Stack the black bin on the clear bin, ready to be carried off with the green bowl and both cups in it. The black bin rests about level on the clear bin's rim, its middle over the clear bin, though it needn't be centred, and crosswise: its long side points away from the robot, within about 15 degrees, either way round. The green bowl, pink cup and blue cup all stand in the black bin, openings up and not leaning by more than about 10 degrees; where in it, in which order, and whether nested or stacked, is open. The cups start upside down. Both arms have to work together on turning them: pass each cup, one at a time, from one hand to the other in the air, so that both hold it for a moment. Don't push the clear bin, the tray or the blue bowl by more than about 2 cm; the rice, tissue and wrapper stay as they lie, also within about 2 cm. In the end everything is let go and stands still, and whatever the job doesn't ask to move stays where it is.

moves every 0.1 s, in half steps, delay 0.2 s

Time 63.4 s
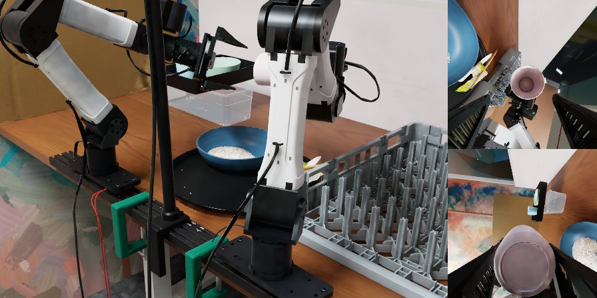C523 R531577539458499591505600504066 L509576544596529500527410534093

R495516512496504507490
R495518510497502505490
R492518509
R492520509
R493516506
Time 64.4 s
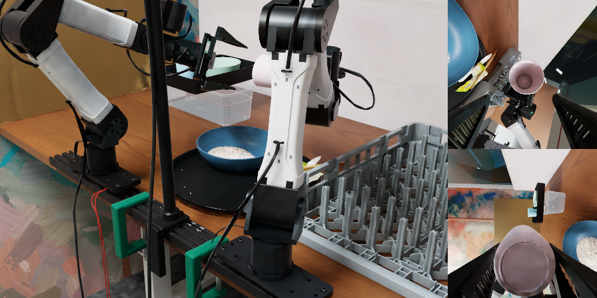C523 R530579541460498592500600502066 L509576544596529500527410533093

L530502502
L552504501
L563506503
L546496509498492501500
L542482515501490498500
L539480514501492496500
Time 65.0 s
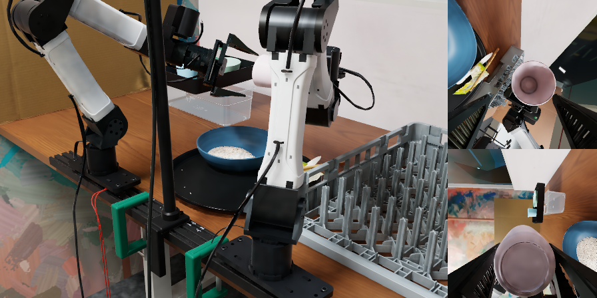C523 R531579542461498592500600502066 L516580543595530497530410533093

R498502499 L539486512499494496500
R495500497 L534490509498494499500
R495500497 L529488506
L527486507499494498500
L525486507499494496500
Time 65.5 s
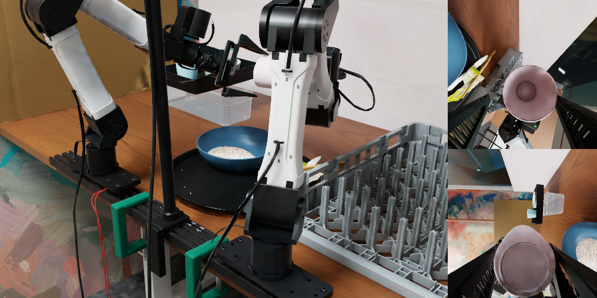C523 R531580542461498592500600502066 L523581544595531498529410532094

L527486507499496496500
L525484507
L521482507
L514480506499496496500
L512478507499496496500
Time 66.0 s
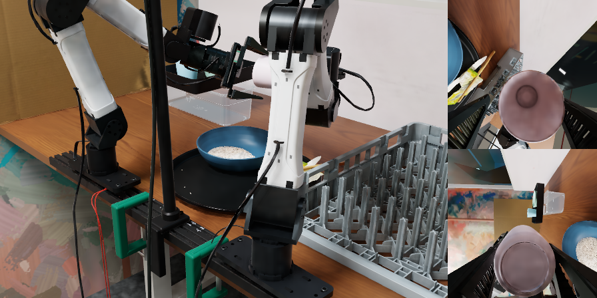C523 R531580542461498592500600502066 L526582544595531498530410532094

L512478507499496496500
L512478507499496496500
L512478505499496496500
L507484504499496496461
L505492503499496498461
L502494501499498498482
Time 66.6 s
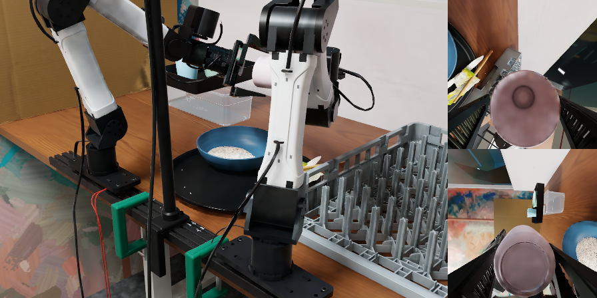C523 R530580542461498592500600502066 L527580544596530499528410533073

L502496501500498500483
L501496502500498500483
L501496502
L501496502
L501496502
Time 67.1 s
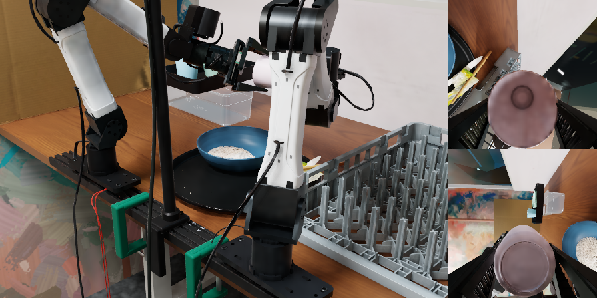C523 R531580542461498592500600502066 L527580544596530500528410533073

L501496502
L501496502
hold
hold
hold
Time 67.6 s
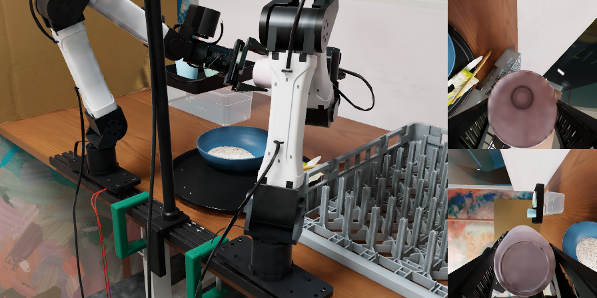C523 R531580542461498592499600502066 L527580544595530500528410533073

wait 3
R499500498499500498529
R499500498499500498529
R500500500500500500520
L497508497
L497510497
L497508497
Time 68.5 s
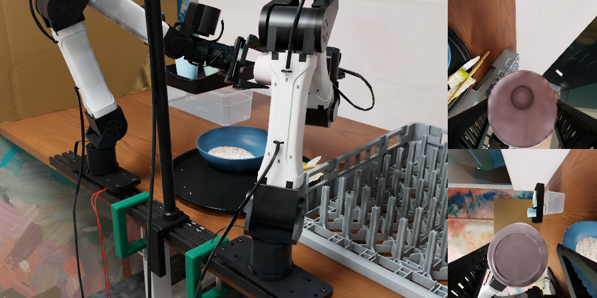C523 R530580541461498592500600502093 L528578545596529501527410534073

L496510495
L497508497
R510504478495500497500 L473504516503502503490
R520508455493500496500 L452500535506502505490
R523506435493500492500 L437492547507504504490
R525500451498500492500 L456482527508508500490
R517510460492500486500 L463478530516512506490
R510522462482498480500 L464472542523512514490
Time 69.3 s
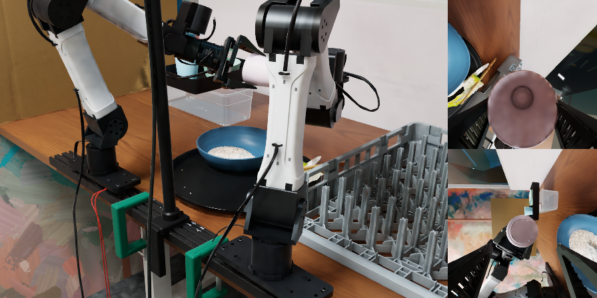C523 R532580534461503592501600497093 L519581553594534504531412535073

R510518464485498477500 L468464547528510511490
R510508470489498470500 L474464553535512515490
R509518474482498468500 L473478558536514525490
R511516480481500462500 L473482570540512530490
R520500490485500456500 L472480577544512529490
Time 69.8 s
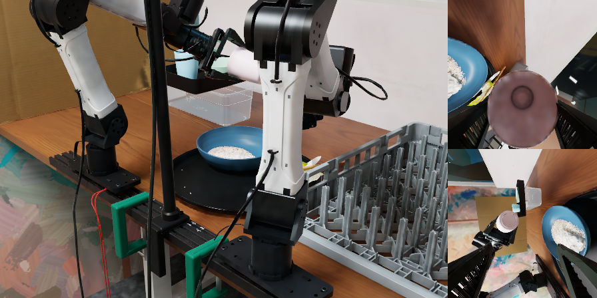C523 R531588527459524588507597477093 L512579561588547505544415528073

R522494498487500454500 L469484580547510532490
R520500498485500454500 L464490583545508535490
R518506499483500455500 L462492586546508537490
R515508500481498456500 L461494588545508539490
R516508499479500456500 L461496588543506540490
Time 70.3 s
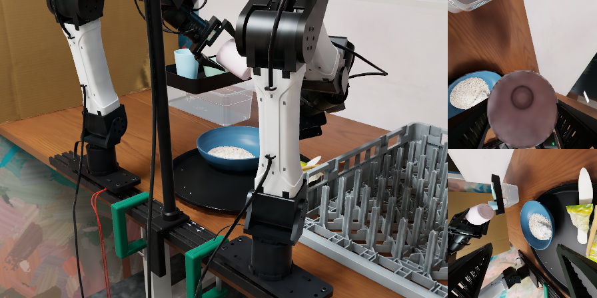C523 R531596520465553577526585454093 L505577575574566513565425507073

R518508499479500456500 L459496589543506542490
R520510498477500457460 L455498588541504542490
R522512498475502457460 L453498589539504543490
R522516498474502460460 L450498587538502545490
R522524496470502461476 L450498587536502546490
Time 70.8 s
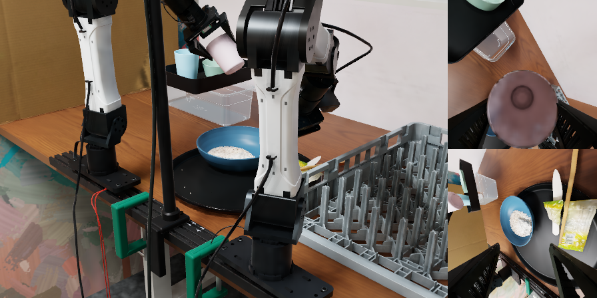C523 R530600516475573564543568440063 L499576589559576526580441490073

R522530496468502461489 L448498586536502546490
R522532496468504461500 L446498586536502546490
R521530494468504461500 L443504585535500548490
R523530493468504461500 L444510587535500548490
R524528495469504463500 L447530582534500544490
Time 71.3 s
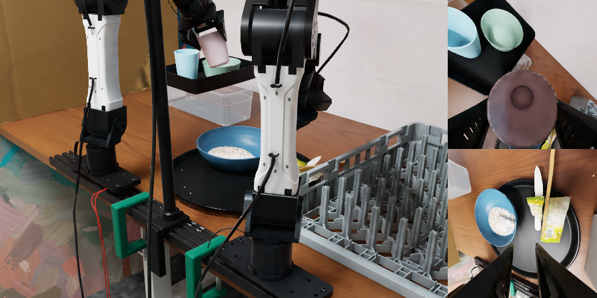C523 R528606511491590543557540428031 L491576606538581544593470476073

R524524497472504467500 L449546575531500541490
R521518500479506471500 L453556553519498538490
R520514503485506475500 L458576529507498531490
R518512503488506481500 L470574517502498520490
R518510505489506482500 L473568508498498515490
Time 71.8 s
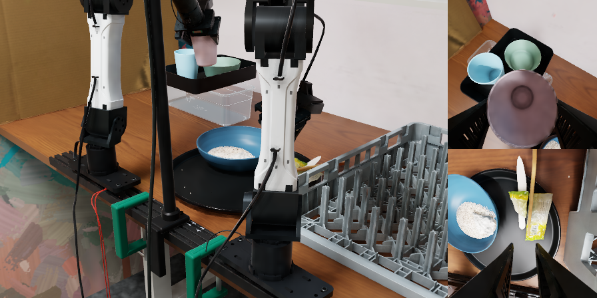C523 R529611508506596526563517424031 L486580618524576560596493472073

R514508506490506486500 L478560504497496511490
R513506509492506488500 L480552504496496509490
R511506509495506489500 L482548503496496509490
R511506509495506491500 L482544503496496507490
R510506507493506492500 L484544503496496507490
